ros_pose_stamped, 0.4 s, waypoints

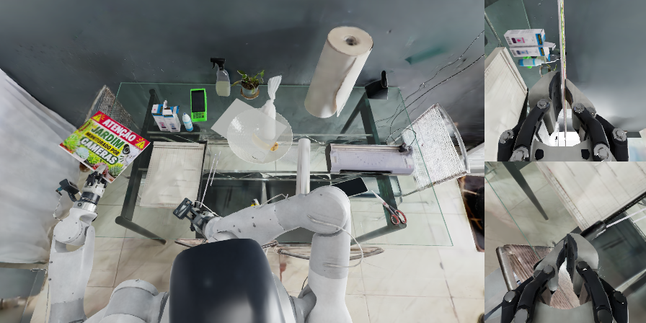R 303 166 134, 42 61 -67, 82 -57 0, 0. L 449 496 249, 100 -9 -2, 2 -1 100, 2. Camera 77 -32 1069, 45 1 -90, 3 -100 0
right_pose: {position: {x: 0.3032, y: 0.1656, z: 0.1338}, orientation: {x: -0.808, y: -0.424, z: -0.361, w: 0.191}}
right_gripper: {position: 0.0000}
left_pose: {position: {x: 0.4492, y: 0.4961, z: 0.2486}, orientation: {x: 0.529, y: 0.478, z: 0.474, w: 0.517}}
left_gripper: {position: 0.0024}

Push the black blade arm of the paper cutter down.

right_pose: {position: {x: 0.2940, y: 0.1656, z: 0.0844}, orientation: {x: -0.821, y: -0.429, z: -0.333, w: 0.175}}
left_pose: {position: {x: 0.4491, y: 0.4962, z: 0.2489}, orientation: {x: 0.528, y: 0.478, z: 0.474, w: 0.517}}
left_gripper: {position: 0.0000}
